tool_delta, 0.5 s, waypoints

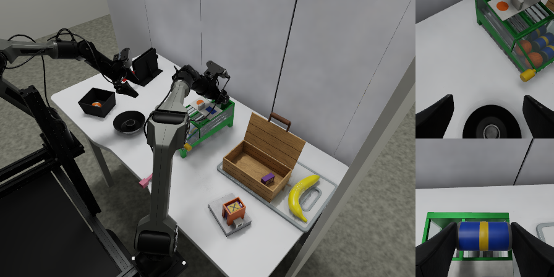R 51 671 865, 56 65 51, 67 1 -74, 57. L -269 645 875, 64 77 9, 14 0 -99, 79. Camera 836, 0 73 69, 100 0 0

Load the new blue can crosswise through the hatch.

R501504504499501500494 L499500500500500500501
